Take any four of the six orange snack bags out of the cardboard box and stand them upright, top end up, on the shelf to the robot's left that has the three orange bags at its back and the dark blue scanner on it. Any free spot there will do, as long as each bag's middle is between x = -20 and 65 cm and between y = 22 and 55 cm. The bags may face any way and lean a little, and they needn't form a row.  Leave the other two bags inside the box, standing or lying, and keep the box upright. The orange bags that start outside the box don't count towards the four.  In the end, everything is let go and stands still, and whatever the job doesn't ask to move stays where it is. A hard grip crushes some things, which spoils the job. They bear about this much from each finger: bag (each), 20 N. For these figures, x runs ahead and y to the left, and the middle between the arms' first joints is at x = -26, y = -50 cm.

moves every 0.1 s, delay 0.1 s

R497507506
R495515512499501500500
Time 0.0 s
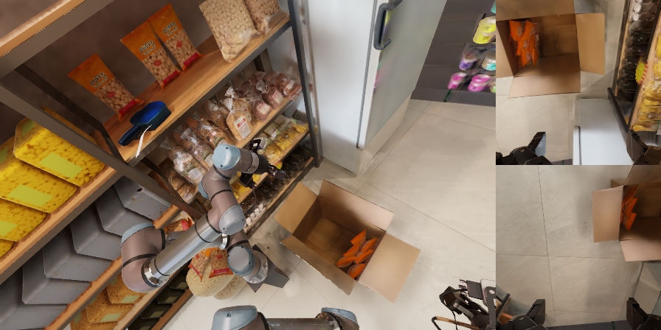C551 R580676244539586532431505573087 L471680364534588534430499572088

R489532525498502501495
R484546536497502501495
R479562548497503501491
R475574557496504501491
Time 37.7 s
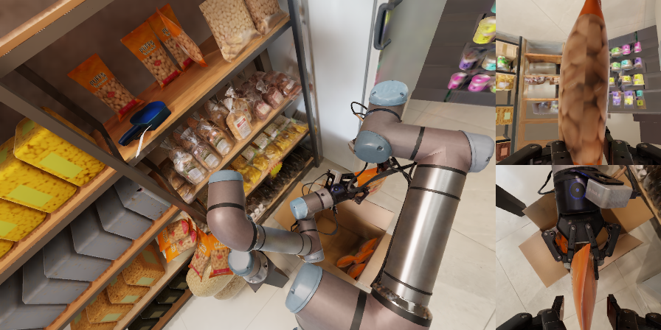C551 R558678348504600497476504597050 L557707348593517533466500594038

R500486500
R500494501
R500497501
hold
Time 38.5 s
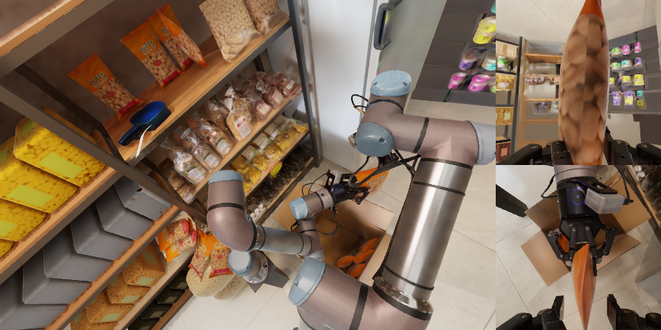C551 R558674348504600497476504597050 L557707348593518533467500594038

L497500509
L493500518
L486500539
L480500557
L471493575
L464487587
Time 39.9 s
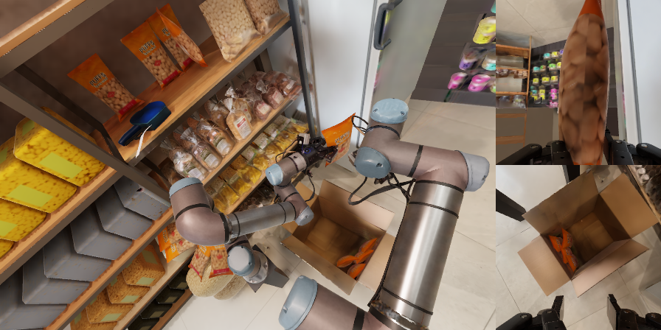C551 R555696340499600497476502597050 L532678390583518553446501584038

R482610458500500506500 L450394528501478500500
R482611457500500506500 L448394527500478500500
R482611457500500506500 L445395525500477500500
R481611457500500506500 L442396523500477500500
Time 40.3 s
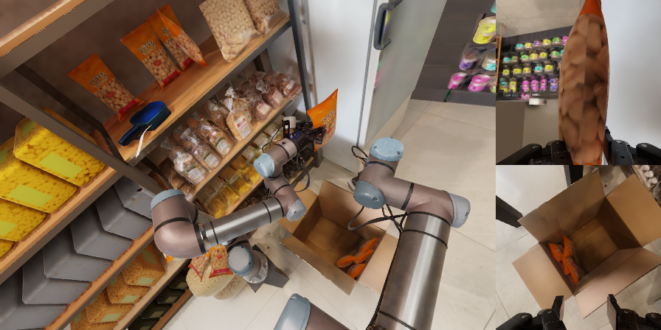C551 R551723330494600498476501597050 L521653397572518567432500573038

R482611458501500506500 L437399521500476500500
R482611459501500507500 L434401519501476500500
R482612461501499507500 L429404516501475499500
R483612462500499507500 L425406514501475499500
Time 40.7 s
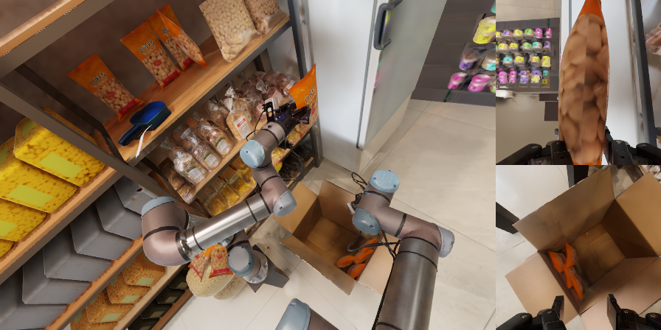C551 R547746322490599498476499597050 L508632402559518579420500560038

R484615465500499507500 L419410511500474499500
R484616467500500507500 L415413508500473498500
R486616470500500506500 L411418505500472498500
R486617473500500505500 L407421502500472498500
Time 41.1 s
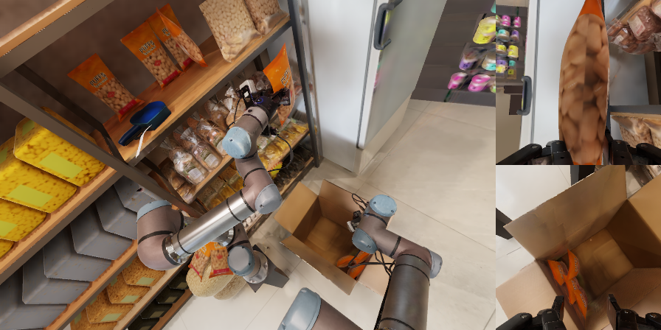C551 R543777312484599499476497597050 L487608405538518591408501539038

R488617476500500503500 L403426498500472498500
R489618479 L400430496500472498500
R490619482 L397435493500472497500
R491619485 L396438491500472497500
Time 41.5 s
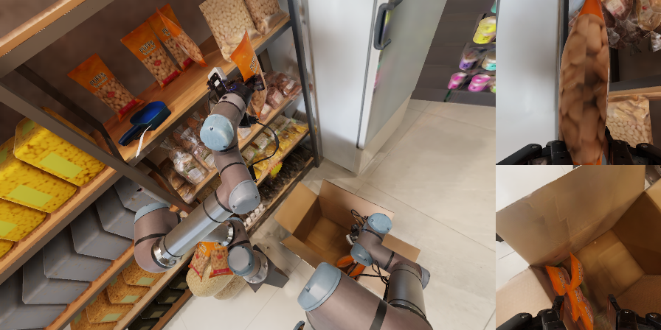C551 R540805307481598499476497597050 L464591405516518597401502516038

R492620488 L395440490500472497500
R492620491 L394441489500472498500
R493615493 L393443491500472498500
R495610496 L392444494500471498500
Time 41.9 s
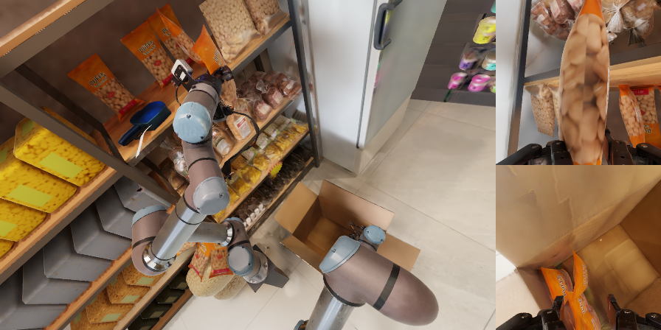C551 R539834305481598499476497597050 L440577403494518598400504493038

R496592497 L398452508500474498500
R496575498 L405460521500477498500
R497551499 L418473540500483499500
R498532499 L430483555500488499500
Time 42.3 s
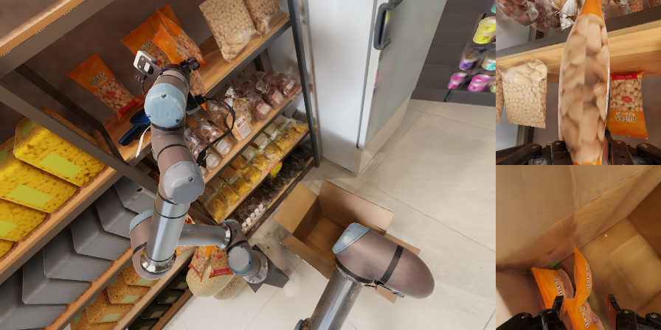C551 R538855304481598499476497597050 L416566406473519595404506472038

R499518499 L441492567501492500500
R499510500 L448498575501494500500
R499505500 L452501579501496500500
R500503500 L454503581501496500500
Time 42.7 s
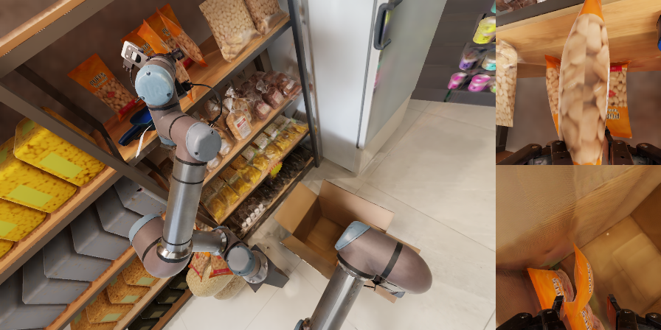C551 R537859304481598499476497597050 L403565423467519592406506465038

L455505582501497500500
L456506583501497500500
L457506582501497501500
L458506581501497501500
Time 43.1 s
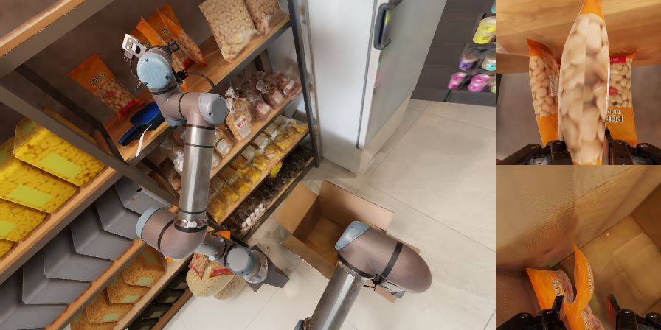C551 R537860304481598499476497597050 L392566443465519592407506463038

L464505569500497500500
L470505558
L479503539
L487502524
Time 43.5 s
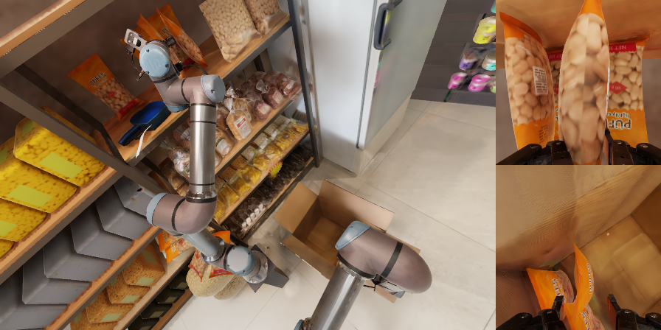C551 R537860304481598499476497597050 L385567457463519591408506461038

L492501513
L496500506
L498500502
hold
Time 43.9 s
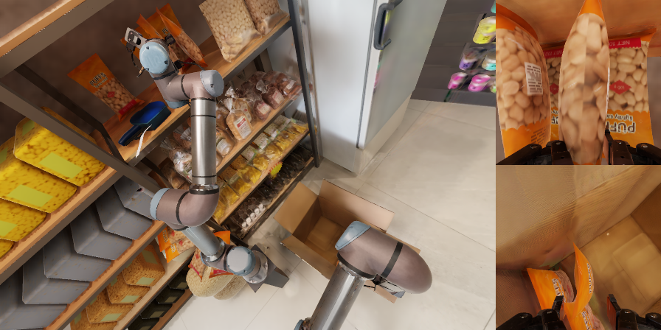C551 R537859304481598499476497597050 L383568462462519591408506460038

hold
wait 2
R498510500 L500506499501499501500
R496519500 L500513498502499502500
R492539499 L500512498
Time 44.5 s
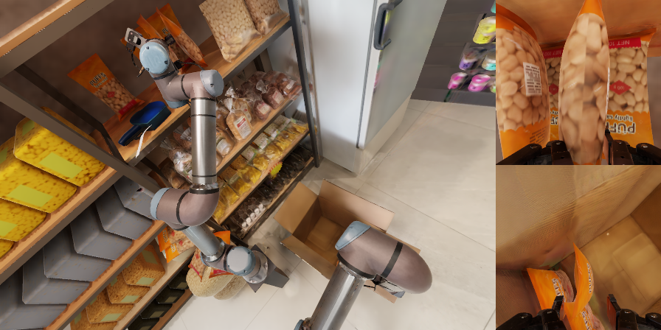C551 R537860304481598499476497597050 L383568462462519591408506460038

R488556498 L500509498
R486567498 L500506498501499501527
R485572498500499501500 L500503499500500500527
R485569498 L500501499500500500527
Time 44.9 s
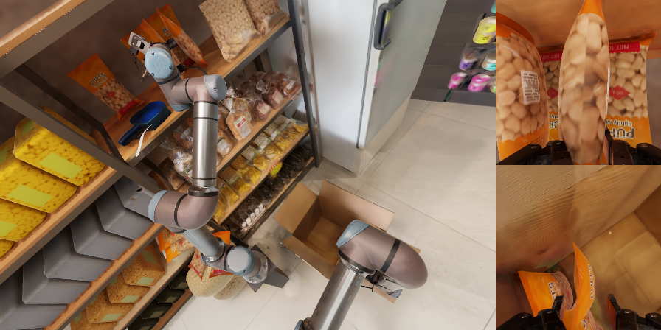C551 R535871304481598499476497597050 L382571462461517590409505460038

R486564498 L500500499500500500527
R487560498 L500500499500500500518
R488556498
R489551498 L504500492
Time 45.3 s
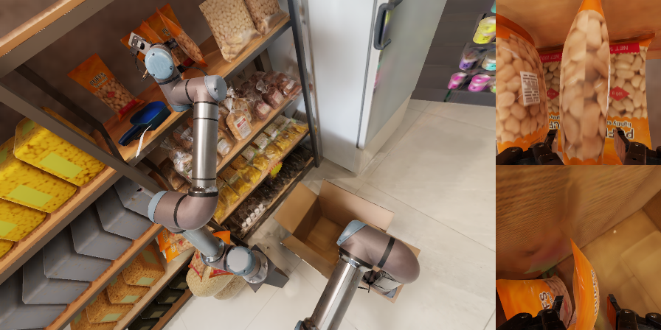C551 R532886304480598499475496597050 L382571462461517590409505460065

R490547498 L508500484
R492534499 L516500467
R494523499 L523500452
R496513499 L529500439
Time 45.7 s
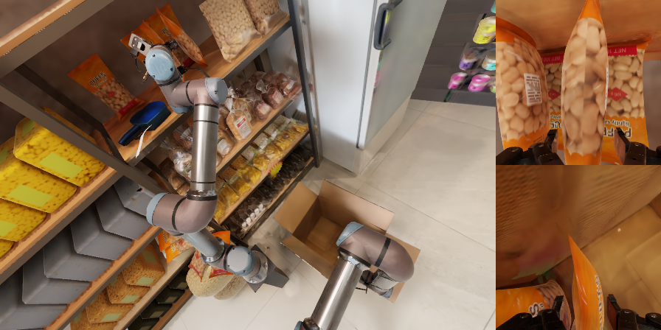C551 R530898304480598499475496597050 L385571457461517590409505460065

R497507499 L533500431
R498504499 L540499424500504501500
R499502499 L545499420499508502500
L552498415499512503500
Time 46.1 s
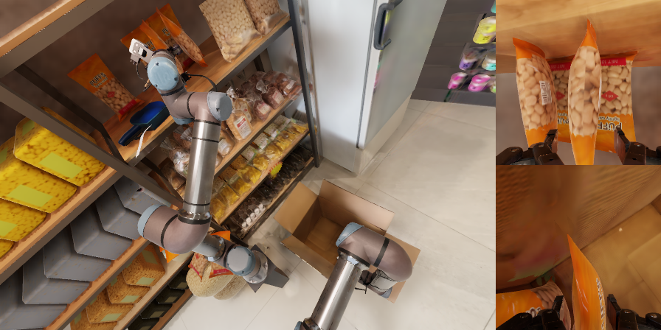C551 R529900303480598499475496597050 L394570439462517591408505461065

L556498412499514503500
L556498414499515503500
L554498418499515503500
L544498432499513503500
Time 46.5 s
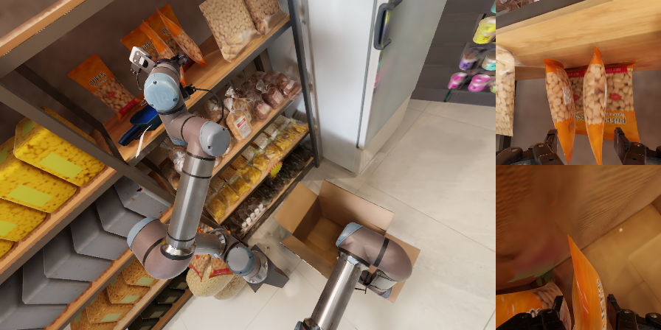C551 R529900303480598499475496597050 L406570421472517594404503471065

L535499445499510503500
L523499464499507502500
L514499478499504502500
L507500489
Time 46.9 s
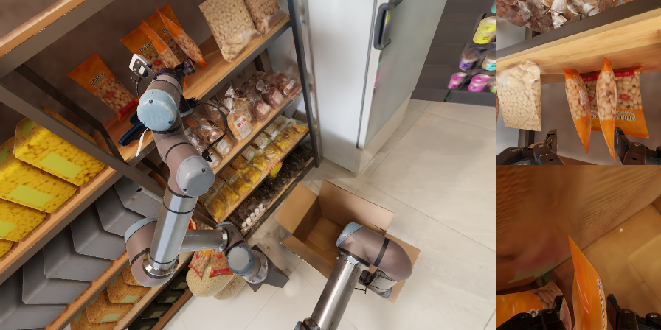C551 R529900303480598498475496597050 L415569406480517597402501480065

L504500495
L502500498
hold
hold
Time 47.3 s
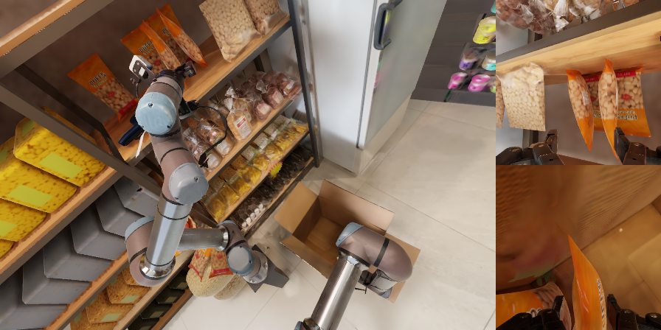C551 R529900303480598499475496597050 L416569404481518597402500481065

hold
hold
hold
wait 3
R500501500500500500466
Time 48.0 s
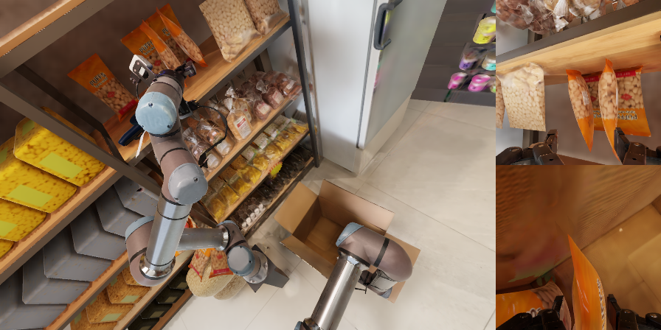C551 R529900303480598499475496597050 L416569404481518597402500481065

R500501500500500500466
R500501500500500500466
hold
R499501500500500500474
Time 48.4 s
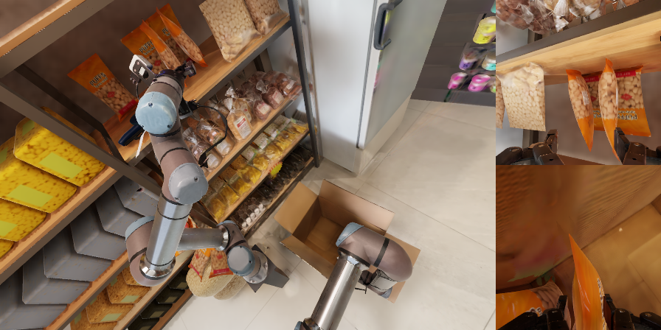C551 R530900303480598499475496597027 L416569404481518597402500481065

R499501499500500500489
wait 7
R500491503
R501484507
R501466509
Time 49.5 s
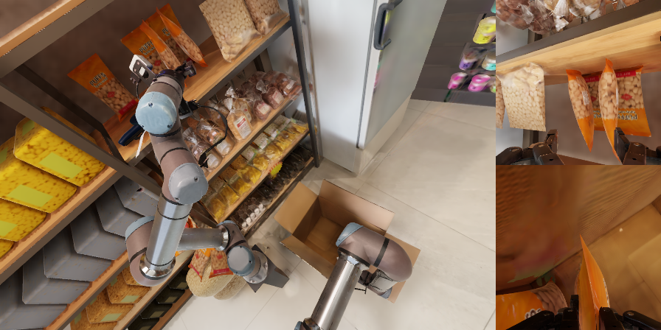C551 R529899303480598498475497597017 L416569404481518597402500481065

R503451511
R503429511 L508506498500502500500
R503411510 L516512497500504500500
R502397509 L534526493500509500500
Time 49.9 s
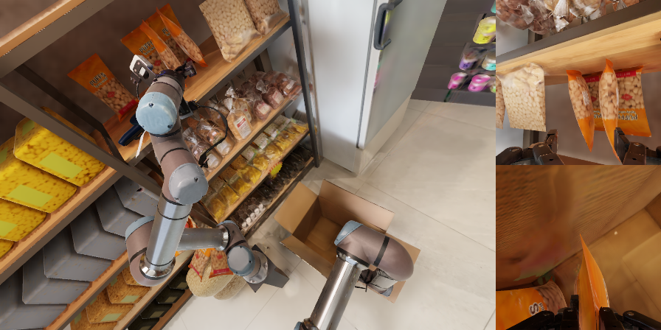C551 R529887305480598498475497597017 L417570404482518597402499482065

R502388507 L549538490500514499500
R501384505 L566551487500518499500
R501382503 L578561484500522499500
R500381501 L586567482500524500500
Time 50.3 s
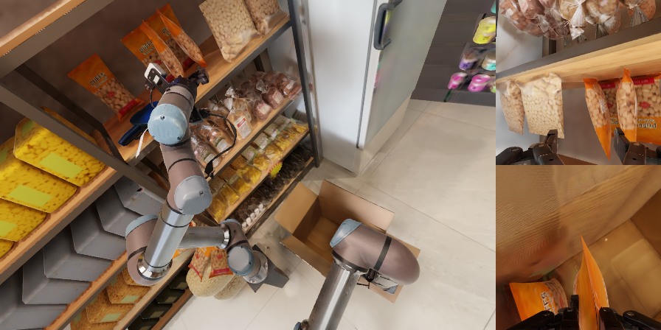C551 R530860307480598498475497597017 L430580402493518598400500493065

R500380501 L590571481500525500500
R500380501 L592572479500526500500
R500380501 L593573478500526500500
R502380503 L592575476500526500500
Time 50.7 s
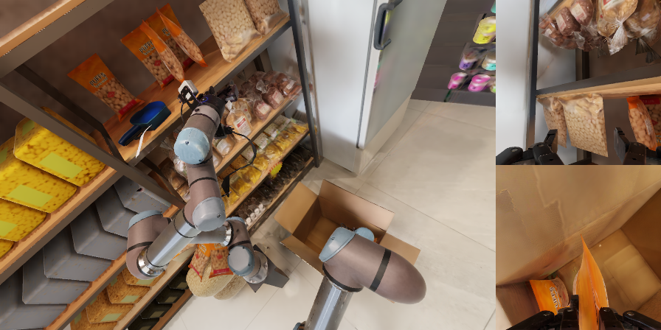C551 R530835307480598498475497597017 L449595398512518598401500512065

R504380506 L591576474501526500500
R508381511 L588578471501526500500
R512382516 L586579469500527500500
R518383524500499499500 L582580465500527500500
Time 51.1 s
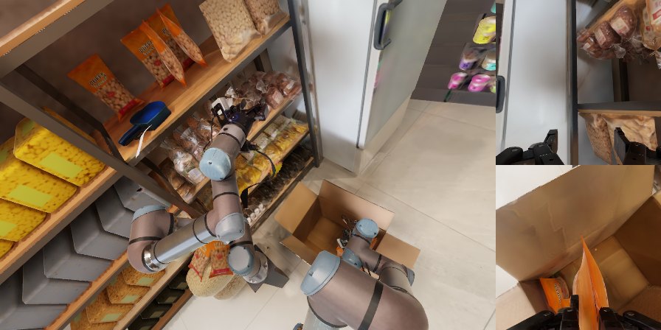C551 R531807308480598498475497597017 L471613392532518593406500533065

R522385529 L580581462500527500500
R527387535499498499500 L576583457500527500500
R530389540 L573585454500527500500
R533391544499497499500 L569586450500527500500
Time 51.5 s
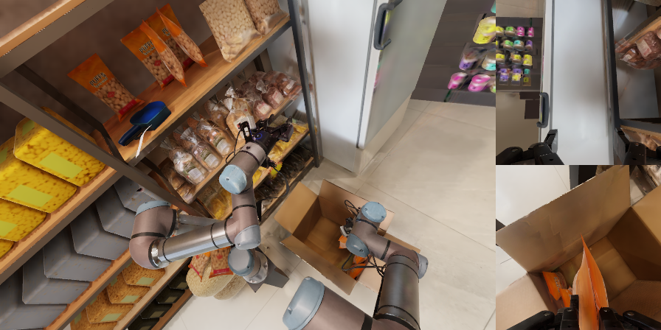C551 R537777316480598497474498597017 L493635382555518582417500556065

R535392546 L566587448500526500500
R537393548500497499500 L561588444500526500500
R537394548 L557589442500526500500
R536394547500497499500 L553589438500525500500
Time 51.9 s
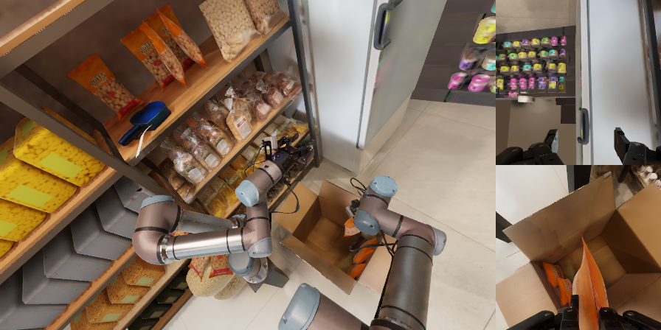C551 R545752328481598496472498596017 L509656369571518568431500572065

R535395546 L549589436500525500500
R532392541499497500500 L546589434500525500500
R528390536 L544589432500525500500
R521392528 L540586435500524500500
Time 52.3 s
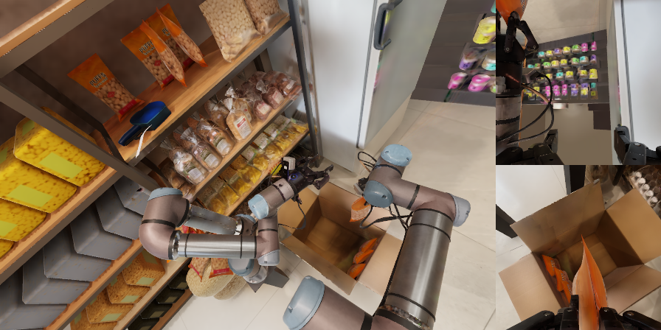C551 R554727338481598495470499595017 L521678354584518551448500585065

R516395520 L537582437500523500500
R510411512 L530568448500519499500
R506427507 L524555457500515499500
R503451503 L516536471500510500500
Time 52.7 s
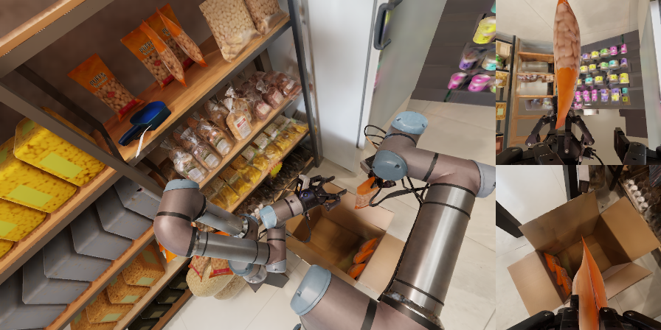C551 R558703343481598495469499595017 L530696340592518536464500593065

R502469501 L509522482500506500500
R501483500 L505512490500504500500
R501491500 L502506495
R501495500 L501503498
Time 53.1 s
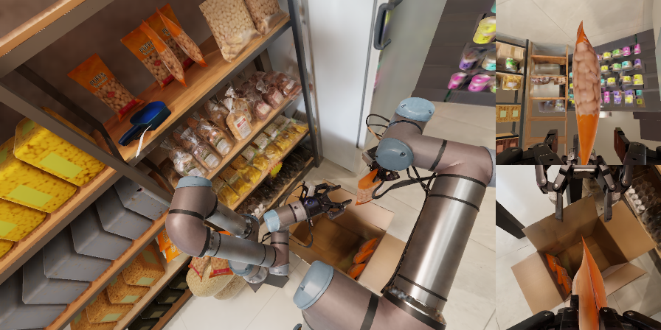C551 R558696344481598494469499595017 L532701336593518531468500595065

R501497500
hold
hold
hold
